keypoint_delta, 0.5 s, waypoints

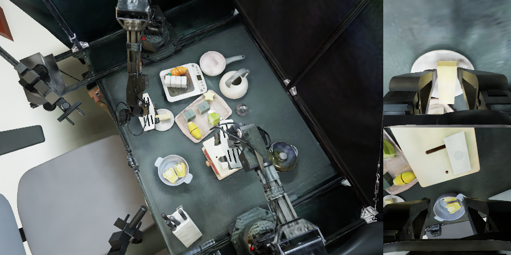R 97 899 172, -20 98 -6, 19 -2 -98, 42. L -140 1095 351, 20 98 5, -22 0 98, 26. Camera 1120, 1 96 27, 100 -1 0

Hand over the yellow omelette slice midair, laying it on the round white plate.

R500500500500500500500500500 L500502501498500513503500488
